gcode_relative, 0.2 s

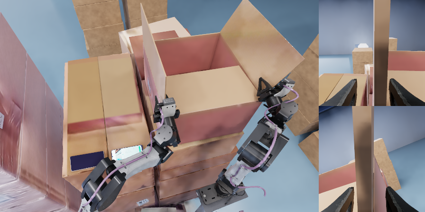R 306 -603 335, 97 -14 17, -7 -92 -37, 35. L 354 -143 345, 97 -9 21, -9 -100 0, 35. Camera -132 30 1024, 54 -19 -82, -32 -95 0

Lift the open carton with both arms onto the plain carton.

T1 G91 G1 X-11.0 Y-16.4 Z-6.4 A2.7 B1.2 C-2.0 S54.9
T2 G91 G1 X-3.7 Y-3.1 Z0.1 A1.6 B0.6 C-0.1 S54.9
